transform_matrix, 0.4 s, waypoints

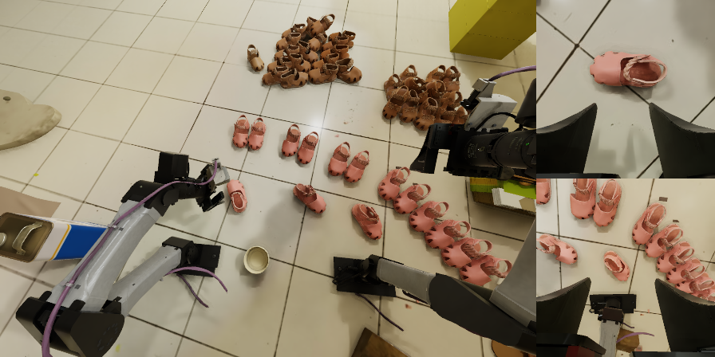R 267 -361 315, 47 -3 -88, -3 -100 2, 87. L 214 216 116, 32 -56 -76, -87 -49 0, 69. Camera 57 4 728, 34 7 -94, 9 -100 -4
right matrix: 0.885 -0.026 0.465 0.267 -0.016 -1.000 -0.026 -0.361 0.466 0.016 -0.885 0.315; gripper: 0.087
left matrix: 0.373 -0.872 0.316 0.214 -0.667 -0.489 -0.562 0.216 0.645 -0.001 -0.764 0.116; gripper: 0.069

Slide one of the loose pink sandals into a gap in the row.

left matrix: 0.399 -0.864 0.307 0.209 -0.668 -0.503 -0.549 0.216 0.628 0.014 -0.778 0.055
